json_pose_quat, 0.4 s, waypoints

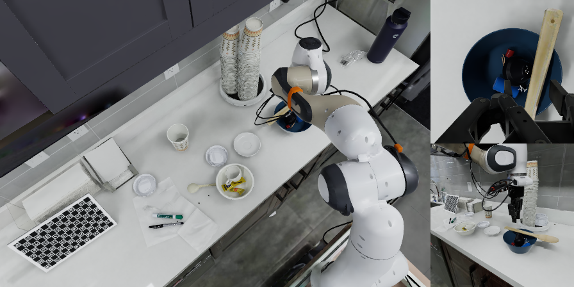R 572 -322 159, -3 2 -100, 99 17 -3, 46. Camera 202 323 1241, 36 -25 -90, -63 -77 -5
{"arm": {"position": [0.572, -0.322, 0.159], "rotation": [0.018, -0.645, -0.764, 0.003], "gripper": 0.046}}

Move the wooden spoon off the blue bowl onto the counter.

{"arm": {"position": [0.600, -0.364, 0.149], "rotation": [0.002, -0.697, -0.717, -0.002]}}
